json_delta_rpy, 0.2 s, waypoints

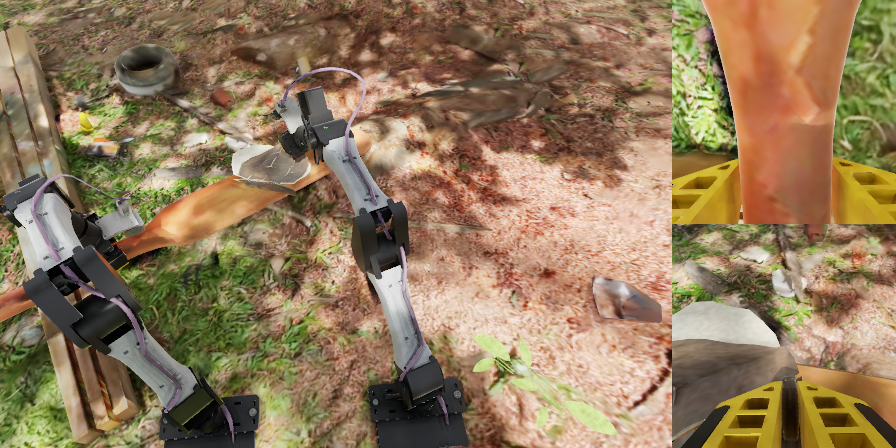R 600 27 213, 61 50 -61, 64 -77 2, 8. L 328 416 165, 19 -13 -97, -83 -54 -9, 47. Camera -158 -41 918, 57 -4 -82, -8 -100 -1

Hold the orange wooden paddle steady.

{"right": {"position": {"x": 5.7, "y": -11.0, "z": -34.2}, "rotation": {"roll": -1.0, "pitch": 3.3, "yaw": 1.1}, "grip": 0.00}, "left": {"grip": 0.41}}
